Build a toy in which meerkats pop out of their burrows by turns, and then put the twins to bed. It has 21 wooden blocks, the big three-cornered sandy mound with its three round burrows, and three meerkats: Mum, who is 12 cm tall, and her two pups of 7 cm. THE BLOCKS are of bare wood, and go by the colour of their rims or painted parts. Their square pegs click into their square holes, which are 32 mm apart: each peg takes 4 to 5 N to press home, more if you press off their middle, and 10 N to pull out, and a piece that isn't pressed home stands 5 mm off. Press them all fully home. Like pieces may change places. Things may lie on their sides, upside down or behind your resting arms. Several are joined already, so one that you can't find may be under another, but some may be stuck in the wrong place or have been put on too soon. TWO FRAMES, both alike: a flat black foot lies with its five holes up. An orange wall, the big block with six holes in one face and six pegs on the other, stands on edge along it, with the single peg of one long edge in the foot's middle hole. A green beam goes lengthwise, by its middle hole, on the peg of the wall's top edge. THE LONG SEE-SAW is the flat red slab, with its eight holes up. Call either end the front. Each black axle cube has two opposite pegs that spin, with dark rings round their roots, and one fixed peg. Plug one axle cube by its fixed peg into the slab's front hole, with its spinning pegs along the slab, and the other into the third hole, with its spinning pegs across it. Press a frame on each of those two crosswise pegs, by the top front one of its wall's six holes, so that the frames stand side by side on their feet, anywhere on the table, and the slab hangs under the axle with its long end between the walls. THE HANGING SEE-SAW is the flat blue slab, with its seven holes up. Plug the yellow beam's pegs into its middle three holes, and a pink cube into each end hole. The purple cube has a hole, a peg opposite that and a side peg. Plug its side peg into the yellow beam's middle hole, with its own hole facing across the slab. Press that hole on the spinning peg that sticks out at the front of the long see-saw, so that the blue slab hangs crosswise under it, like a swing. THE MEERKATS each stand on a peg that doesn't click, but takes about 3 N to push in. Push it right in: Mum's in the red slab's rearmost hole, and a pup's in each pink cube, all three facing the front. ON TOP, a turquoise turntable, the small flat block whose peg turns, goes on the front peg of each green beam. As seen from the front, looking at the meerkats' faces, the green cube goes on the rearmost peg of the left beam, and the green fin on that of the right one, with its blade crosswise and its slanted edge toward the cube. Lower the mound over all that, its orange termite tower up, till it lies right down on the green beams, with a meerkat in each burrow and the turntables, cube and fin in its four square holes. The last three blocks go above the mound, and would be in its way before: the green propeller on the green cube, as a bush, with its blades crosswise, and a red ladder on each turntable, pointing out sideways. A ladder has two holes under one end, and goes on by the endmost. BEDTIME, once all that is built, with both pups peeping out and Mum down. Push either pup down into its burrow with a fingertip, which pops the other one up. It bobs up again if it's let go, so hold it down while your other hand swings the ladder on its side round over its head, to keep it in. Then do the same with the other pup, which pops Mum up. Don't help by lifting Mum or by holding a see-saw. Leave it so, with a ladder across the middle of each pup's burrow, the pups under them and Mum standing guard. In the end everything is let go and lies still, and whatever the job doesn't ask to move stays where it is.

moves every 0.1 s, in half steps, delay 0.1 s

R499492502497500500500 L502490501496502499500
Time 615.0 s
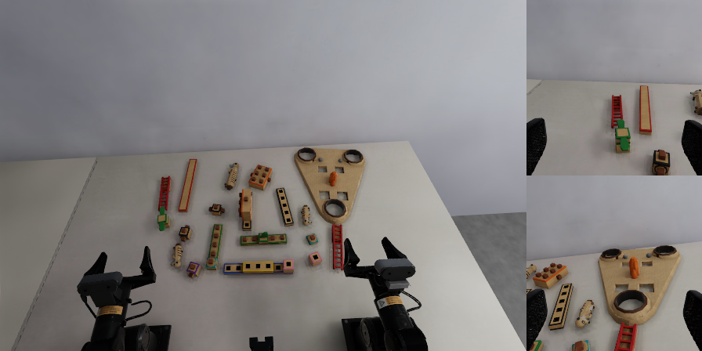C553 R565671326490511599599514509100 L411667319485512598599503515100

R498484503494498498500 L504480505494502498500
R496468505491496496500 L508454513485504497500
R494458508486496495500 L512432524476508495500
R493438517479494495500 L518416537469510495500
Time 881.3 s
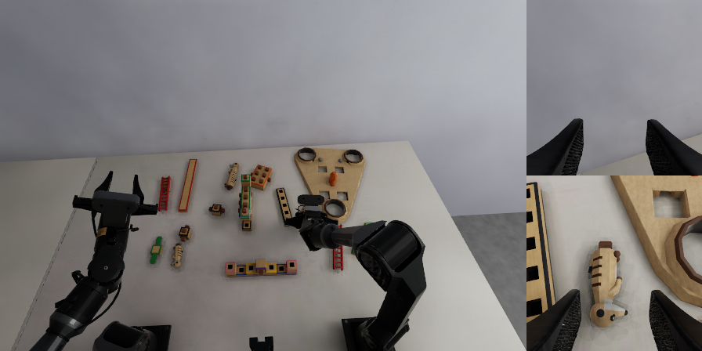C553 R537711367508574567600496493050 L417626349486495599587546514046

R484494508501496506500
R483494507501496506500
R483494507499496504500
R483494507501496506500
R483494507501496506500
R483496507501498506500
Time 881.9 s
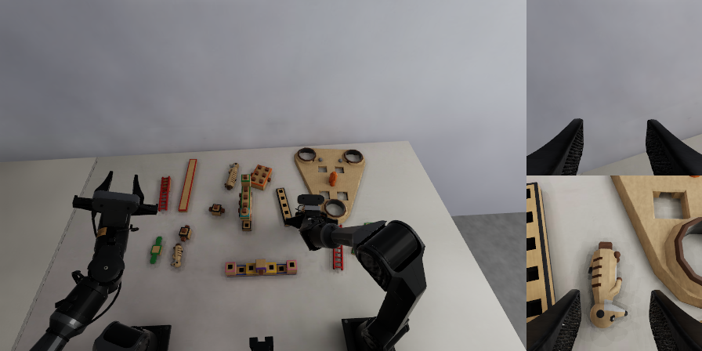C553 R537711368508574567600496493050 L417626349486495599587546514046

R483496507501496506500
R483494507501496506500
R483494507501496506500
R483494507501496506500
R481492509501496506500
R477492511501496508500
R476490512501496508500
R473490513501496508500
R477490511500496507500
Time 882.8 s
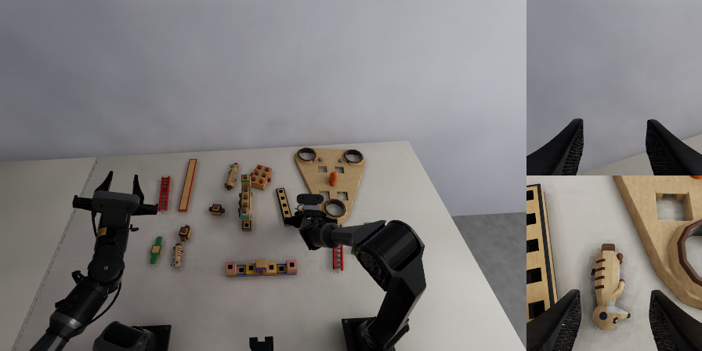C553 R536711368507574567600496493050 L417626349486495599587546514046

R480492508500498507500
R482502512501498506500
R483508520501496506500
R485516528501496506500
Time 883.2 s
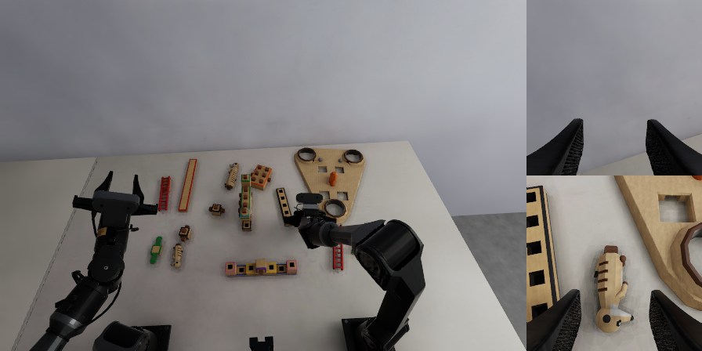C553 R536712369507574567600496493050 L417626349486495599587546514046

R484520536501496506500
R483512527503498507500
R483510527503498507500
R484510526503496507500
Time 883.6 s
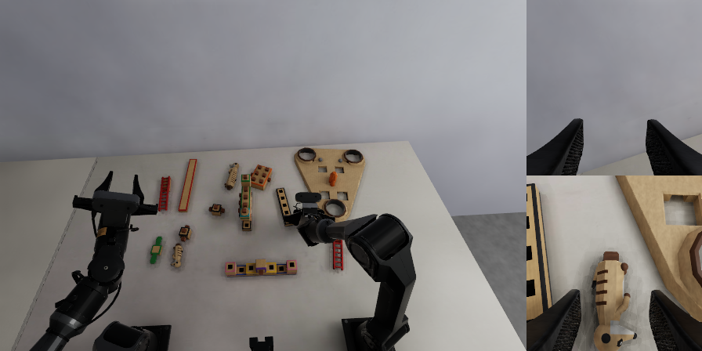C553 R536715372507574567600496493050 L417626349486495599587546514046

R486512527501496506500
R485508521500496507500
R484506518500498507500
R484504518501498506500
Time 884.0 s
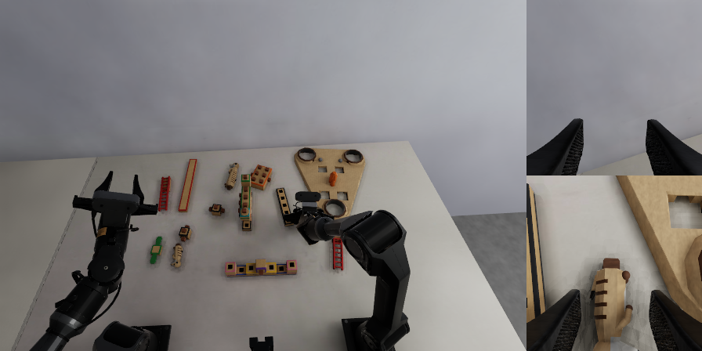C553 R536718375507574567600496493050 L417626349486495599587546514046

R483506520501498506500
R485506521501496506500
R486504519501496506500
R487500515501496506500
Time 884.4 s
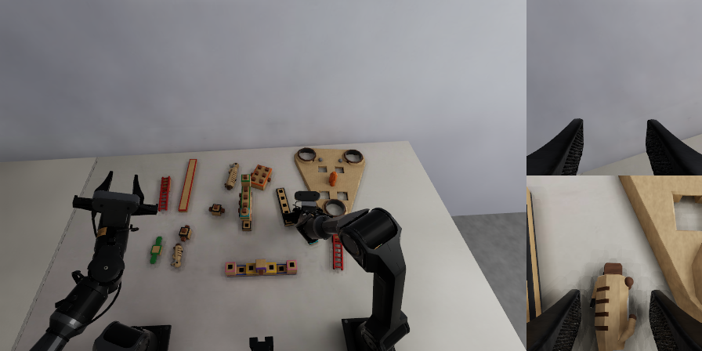C553 R536720376507574567600496493050 L417626349486495599587546514046

R485498511501498506500
R484496508501498506500
R484494508501498506500
R484494508501498506500
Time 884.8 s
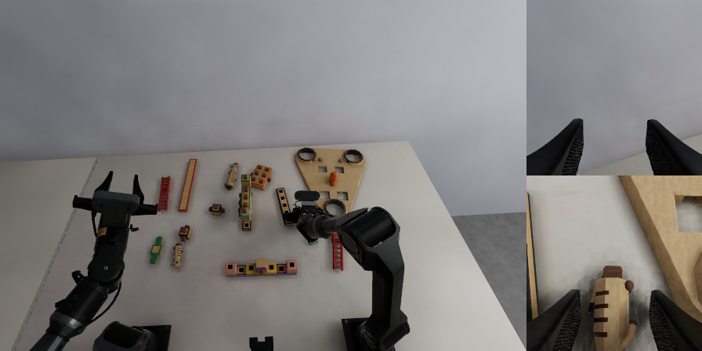C553 R536721377507574567600496494050 L417626349486495599587546514046

R484494508501498506500
R484494508501498506500
R485494507501498506500
R485494507501498506500
R485494507501498506500
R485494507501498506500
R485494507501498506500
R488494506501498506500
R490496503
R493498503
R496496502
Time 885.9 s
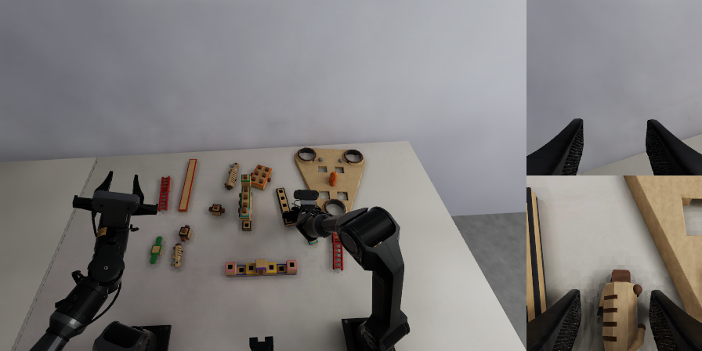C553 R535720378505574567600498494050 L417626349486495599587546514046

R498496503
R498498503
hold
hold
hold
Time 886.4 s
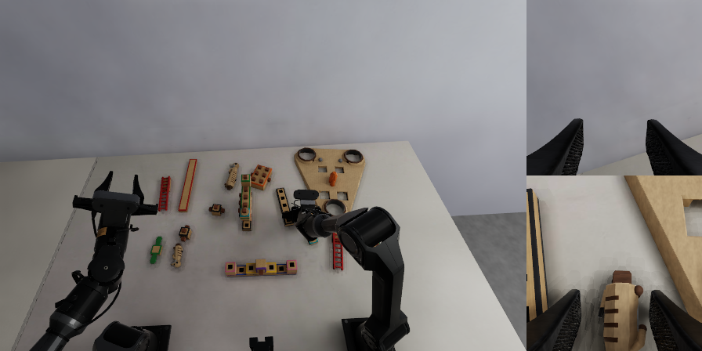C553 R534720378505574567600499494050 L417626349486495599587546514046

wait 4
R505502496500502500500
R509504494501504498500
R509504494
R509504494
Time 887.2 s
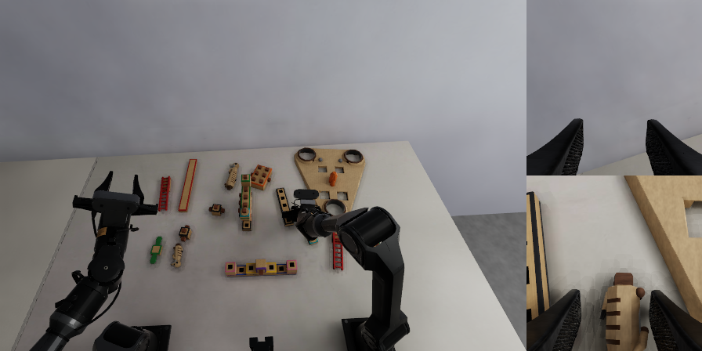C553 R534720378504574567600500494050 L417626349486495599587546514046

R509504494
R509504494
R508504496
R510504497
R510504497
R508502496
R510502497
R510502497
R508502496
R510502497
R508502496
R512502494
R516504492
R515504493
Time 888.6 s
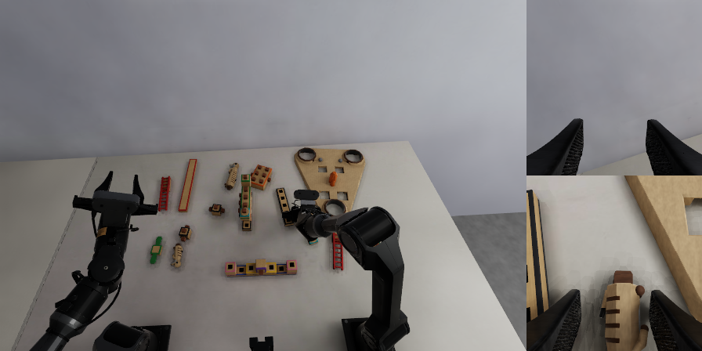C553 R534721378504574567600500494050 L417626349486495599587546514046

R513502495
R511500498
R511500498
R511500498
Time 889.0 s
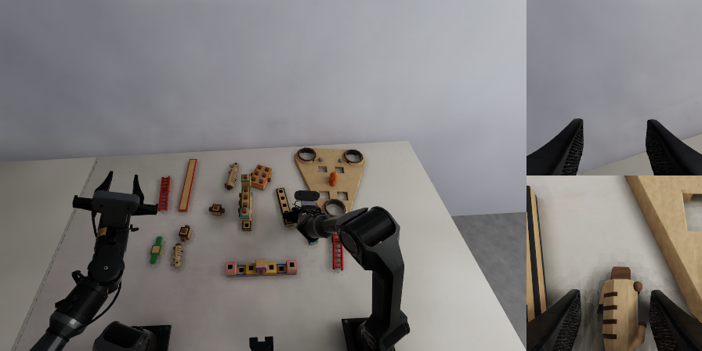C553 R534721378504574567600500493050 L417626349486495599587546514046

R511500498
R511500498
R511500498
R507500497
R504500498
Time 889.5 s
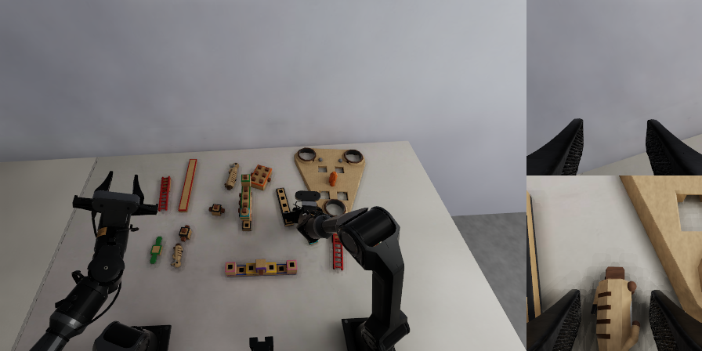C553 R535721378506574567600499493050 L417626349486495599587546514046

hold
hold
R500498500500500500460
R500498500500500500460
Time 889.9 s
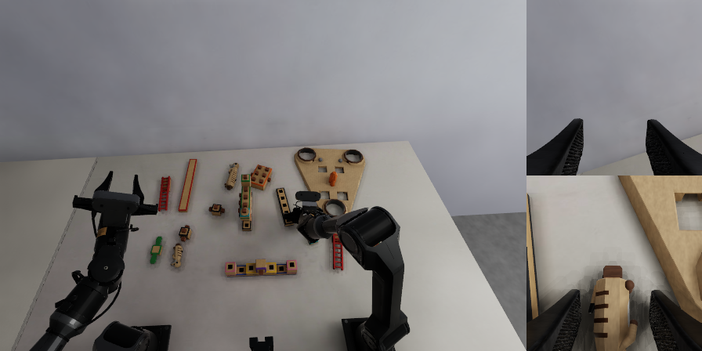C553 R536721377506574567600499493043 L417626349486495599587546514046

R500498500500500500465
R500498500500500500470
R500498500500500500470
R500498500500500500470
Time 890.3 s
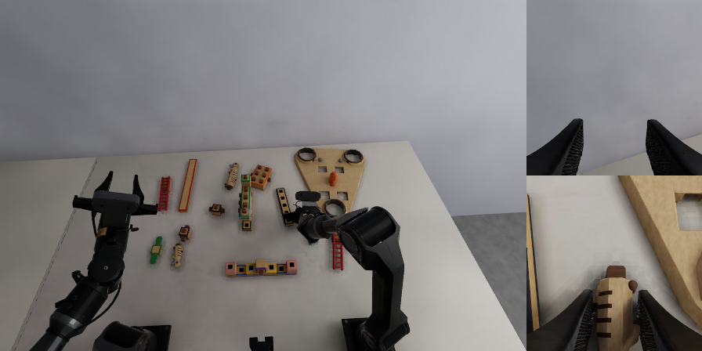C553 R536721377506574567600499493032 L417626349486495599587546514046

hold
hold
hold
hold
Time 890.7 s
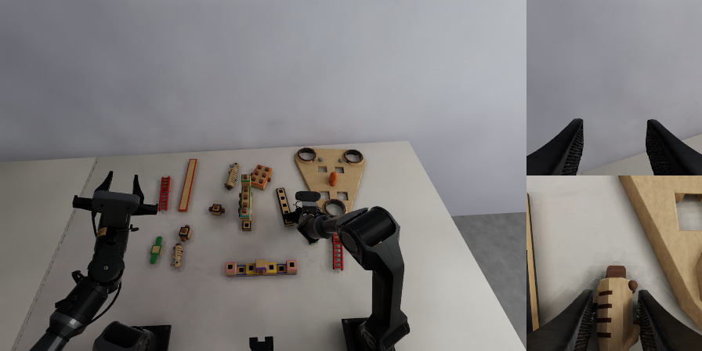C553 R536721377506574567600498493032 L417626349486495599587546514046

R500488500 L515498503501508498500
R502478501 L531498508501518498500
R496452502500502503490 L552512510495530496500
R489434502500502507490 L565528512489538495500
R464430506504504522490 L560554509476536495500
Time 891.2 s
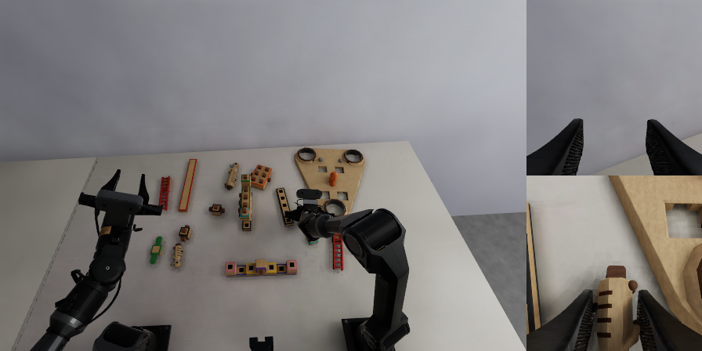C553 R537716377507574567600498491032 L423627350497496600589545504046

R441436510506506536490 L549576503466532495500
R447458509505502531490 L530564499474520499500
R441466507505502531490 L511572498471510499500
R438466507505502533490 L498580499469504502500
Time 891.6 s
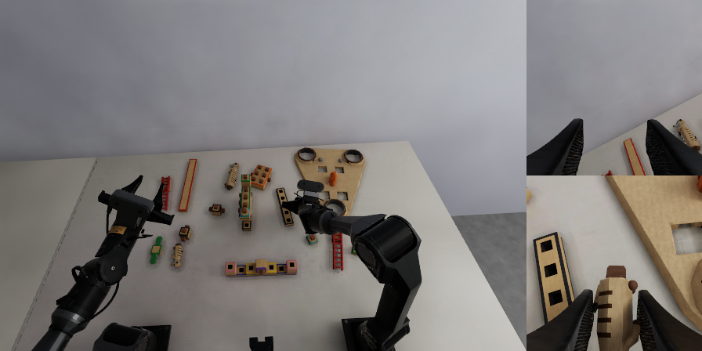C553 R532707379501572569598511487032 L431636351513510599589542484046

R439464506504504535490 L496578499469502502500
R439462506504502535490 L497584500469502505500
R439460506505500533490 L499588502473502507500
R438460504504502535490 L499594502473502510500
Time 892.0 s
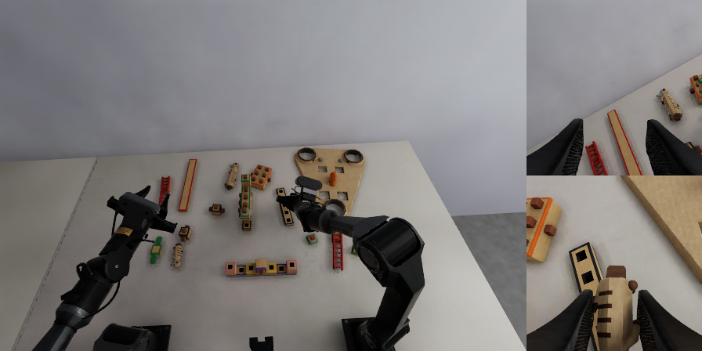C553 R525703380492570571594528482032 L431648351515526595588540475046

R450468504503498527490 L497566500481502506500
R450466501501498526490 L511562498485508507500
R447464499502498528490 L527566497485514507500
R440458498501498533490 L538576495484514508500
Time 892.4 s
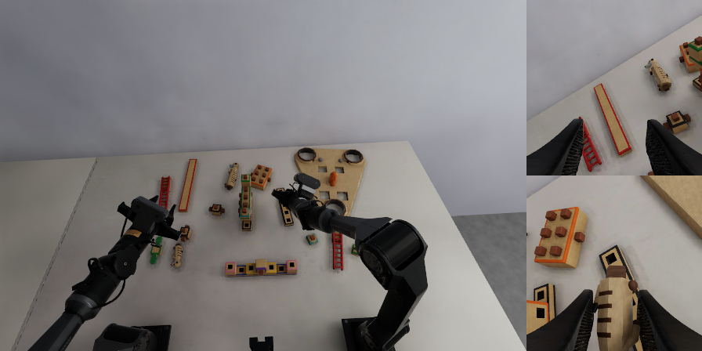C553 R520698381485567572589541480032 L432661351516539591586540468046

R452468498501498526490 L523552499492514504500
R464478499502494514490 L509526501499510502500
R460472498502496518490 L519528494497514498500
R449462495501496526490 L535544488492522497500
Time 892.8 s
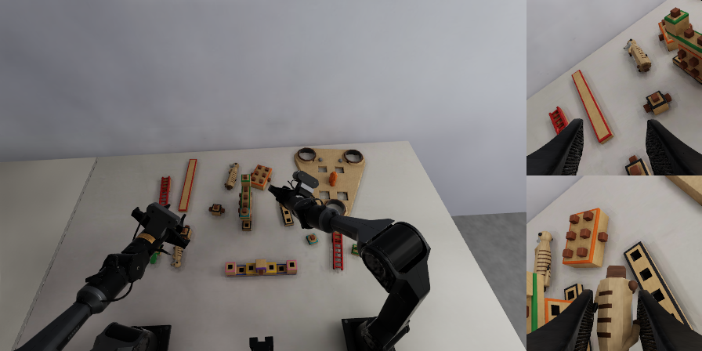C553 R515694380479565573583551478032 L436670350519547586582541460046

R440452494499498532490 L548560481487528498500
R450462494500496524490 L540544485490522497500
R449460493499496526490 L541544478488522496500
R447456491498496530490 L544548470486524495500
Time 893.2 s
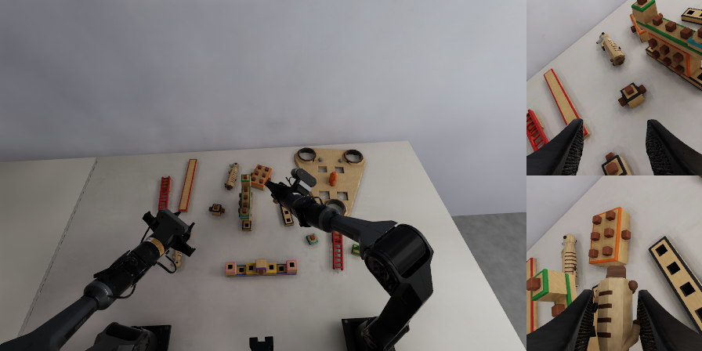C553 R510689380472562573576561477032 L441678348528552581577538448046

R442450488497496535490 L548558463482526494500
R437446484496496536490 L551560453479528495500
R437444482496494536490 L550560447476526495500
R440444481495494534490 L547556448477524494500
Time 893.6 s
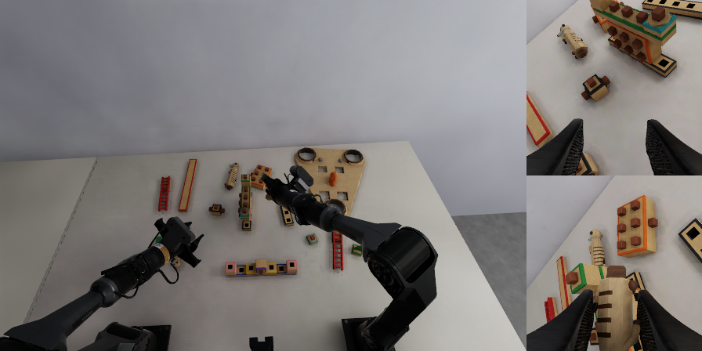C553 R503682379463558573563573474032 L448687343539559571569531435046

R441444480494494535490 L541556443476524495500
R439444476492494536490 L540554438474524496500
R441448475492494536490 L536550440475522497500
R441454470487494535490 L531550433474522496500
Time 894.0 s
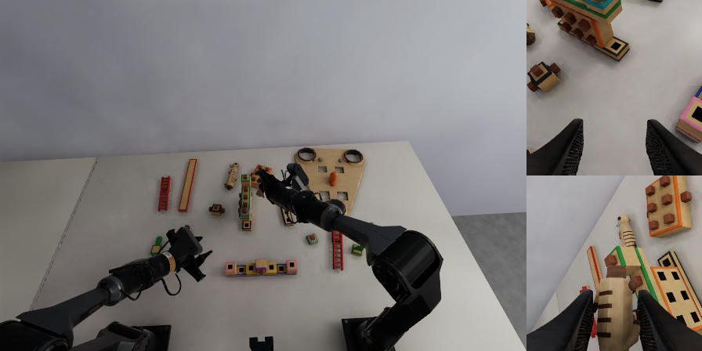C553 R496675377453553571550582471032 L455696334548567556561521423046

R440460464483492537490 L527550428471522496500
R447468467485492531490 L523540438475518497500
R446480459478492531490 L520534441477516498500
R442488451472492532490 L516532443477516498500
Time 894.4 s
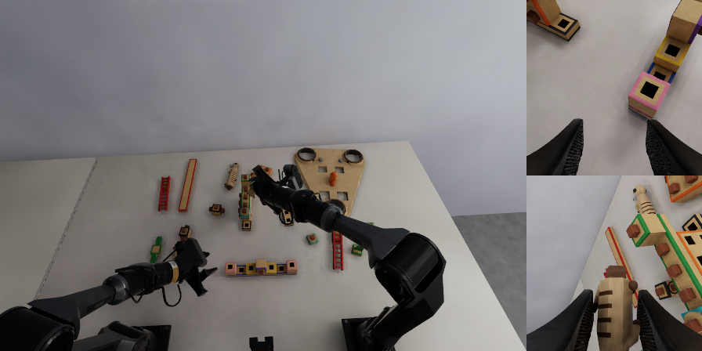C553 R490670373444550566535587464032 L458704325554573541552509415046

R442506441462492532490 L512522457484510498500
R443522435459490527490 L507512473490506497500
R449536431455492522490 L503506485
R454548427453492518490 L503504490
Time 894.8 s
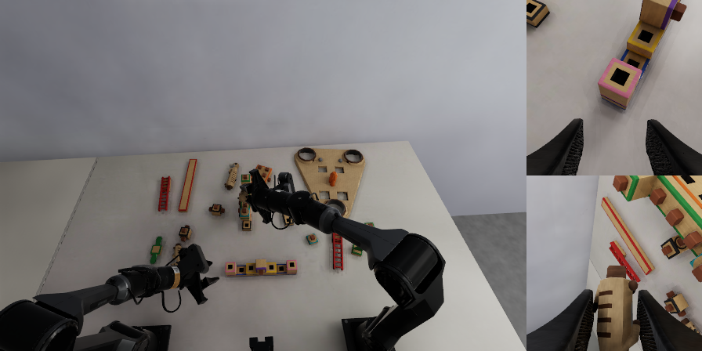C553 R483670367437551558522584450032 L460707320556576533548503412046

R458558425450494515490 L501502491
R462560423451494514490 L500502493
R464558423450494511490 L502502494
R468556421449494510490 L503502492
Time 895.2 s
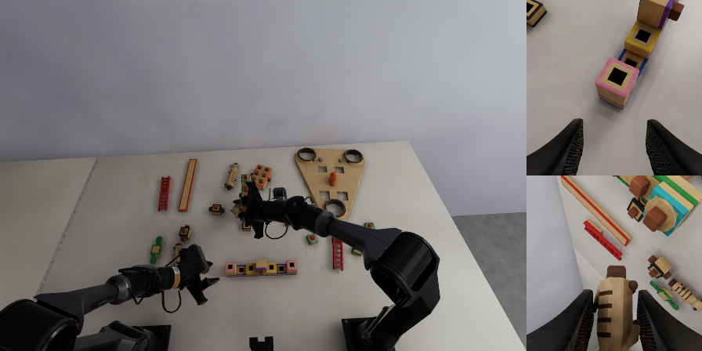C553 R478677358431557545514571431032 L460707319557576532548502412046

R471552420447498509490 L502502494
R475552418448498507490 L502502494
R478550418448498504490 L502502494
R479550416446498503490 L502502494
